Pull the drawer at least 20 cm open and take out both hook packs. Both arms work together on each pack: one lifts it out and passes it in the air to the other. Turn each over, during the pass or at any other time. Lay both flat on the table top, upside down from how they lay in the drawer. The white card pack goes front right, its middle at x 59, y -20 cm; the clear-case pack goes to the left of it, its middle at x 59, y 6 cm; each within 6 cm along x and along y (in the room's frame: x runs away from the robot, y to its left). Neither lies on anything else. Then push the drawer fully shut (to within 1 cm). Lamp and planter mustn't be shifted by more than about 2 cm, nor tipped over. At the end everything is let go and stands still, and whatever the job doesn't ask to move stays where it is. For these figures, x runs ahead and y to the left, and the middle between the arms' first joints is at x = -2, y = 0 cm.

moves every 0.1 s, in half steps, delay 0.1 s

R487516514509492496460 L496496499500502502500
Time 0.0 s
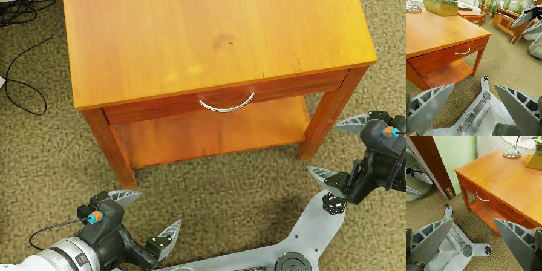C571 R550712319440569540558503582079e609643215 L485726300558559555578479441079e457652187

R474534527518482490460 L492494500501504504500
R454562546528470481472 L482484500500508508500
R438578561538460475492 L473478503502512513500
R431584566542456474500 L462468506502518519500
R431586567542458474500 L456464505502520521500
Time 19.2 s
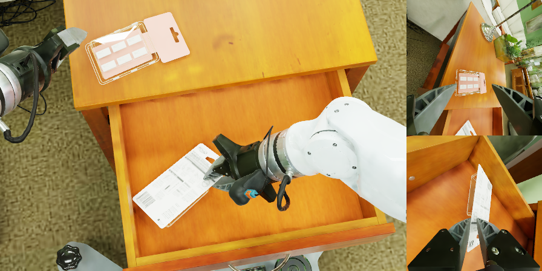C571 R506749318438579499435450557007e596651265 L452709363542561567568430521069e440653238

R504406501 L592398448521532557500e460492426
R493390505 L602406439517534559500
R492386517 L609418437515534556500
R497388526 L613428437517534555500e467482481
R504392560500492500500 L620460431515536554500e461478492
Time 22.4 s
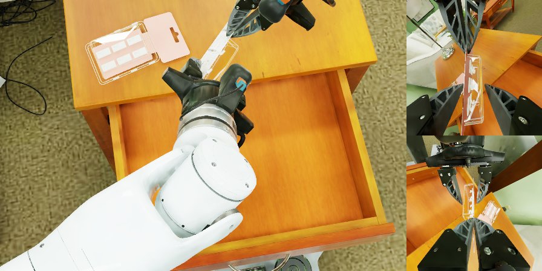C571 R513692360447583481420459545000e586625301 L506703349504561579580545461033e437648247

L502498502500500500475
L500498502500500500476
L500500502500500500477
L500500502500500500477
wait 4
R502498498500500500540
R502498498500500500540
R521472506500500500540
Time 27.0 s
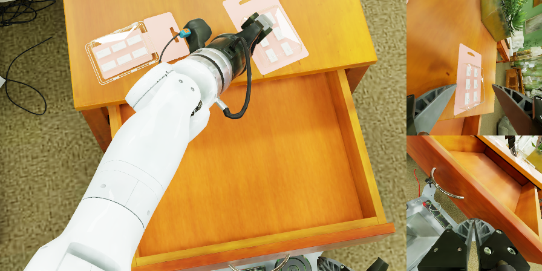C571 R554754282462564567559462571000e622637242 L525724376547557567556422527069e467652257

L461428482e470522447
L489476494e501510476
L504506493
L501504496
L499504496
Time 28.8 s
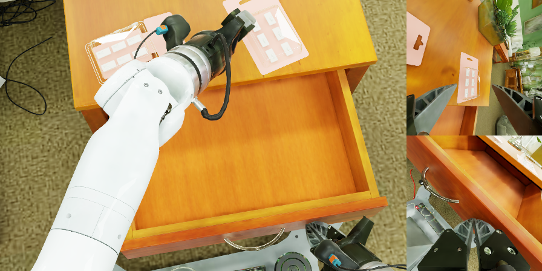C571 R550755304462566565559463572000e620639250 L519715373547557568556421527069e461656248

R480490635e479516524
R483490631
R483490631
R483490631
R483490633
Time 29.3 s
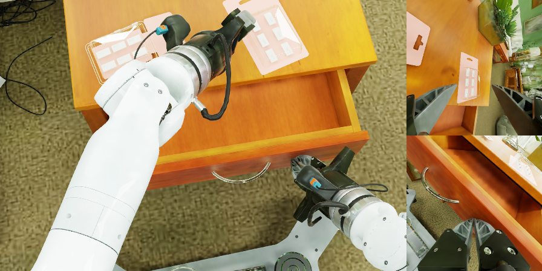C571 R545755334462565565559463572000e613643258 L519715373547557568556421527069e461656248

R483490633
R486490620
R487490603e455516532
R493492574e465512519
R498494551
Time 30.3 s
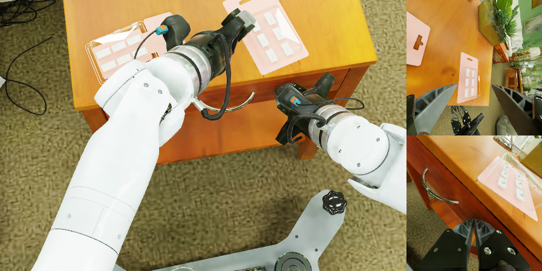C571 R540755363462565566559462571000e600647269 L519715373547557568556421527069e461656248

R506480483500500500540
R510466461502500500531
R513458446502502500511
R509470445
R501480455
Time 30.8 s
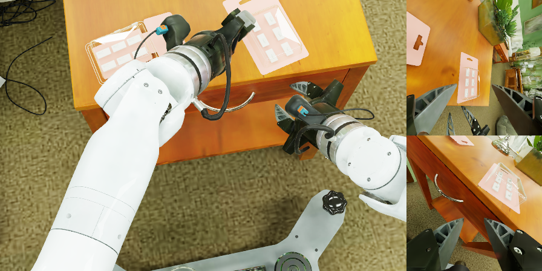C571 R542748355463564567559461570040e608644265 L519715373547557568556421527069e461656248

R502490480
R504498493
hold
hold
hold
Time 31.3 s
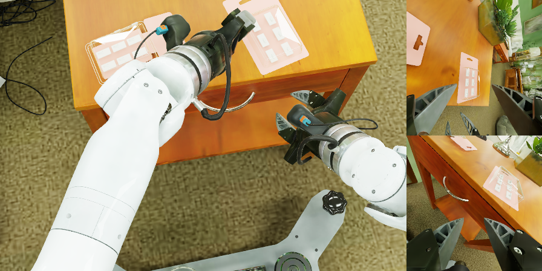C571 R542746351462564567559462571040e612642263 L519715373547557568556421527069e461656248

hold
hold
hold
hold
hold
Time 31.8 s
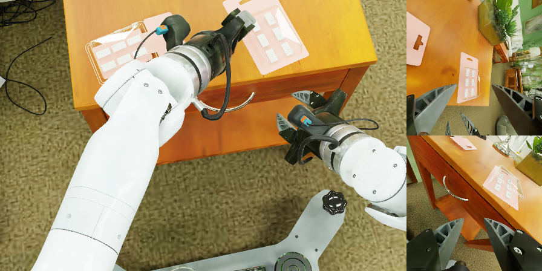C571 R542746351462564567559462571040e612642263 L519715373547557568556421527069e461656248

hold
hold
hold
hold
hold
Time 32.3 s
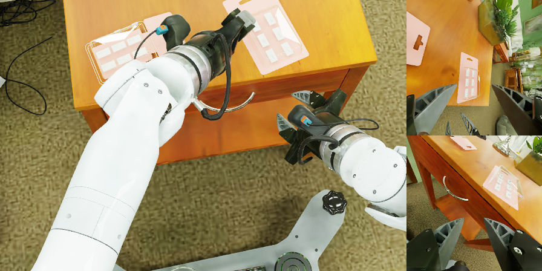C571 R542746351462564567559462571040e612642263 L519715373547557568556421527069e461656248

done
